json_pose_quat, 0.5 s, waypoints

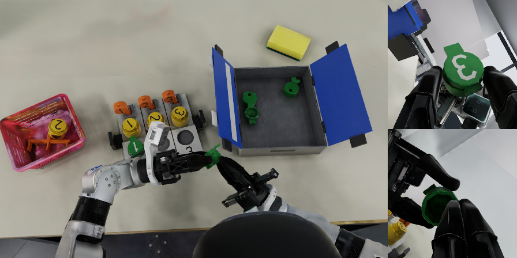R 248 -5 153, 59 67 44, 9 -60 80, 4. L 260 22 144, 6 -95 29, -43 24 87, 36. Camera 76 54 682, 41 -2 -91, -4 -100 0
{"right": {"position": [0.248, -0.005, 0.153], "rotation": [0.101, 0.300, 0.436, 0.842], "gripper": 0.004}, "left": {"position": [0.260, 0.022, 0.144], "rotation": [0.780, 0.585, -0.106, 0.194], "gripper": 0.036}}

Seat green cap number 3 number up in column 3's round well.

{"right": {"position": [0.247, -0.004, 0.153], "rotation": [0.099, 0.302, 0.440, 0.840], "gripper": 0.016}, "left": {"position": [0.260, 0.021, 0.144], "rotation": [0.783, 0.582, -0.108, 0.192], "gripper": 0.000}}
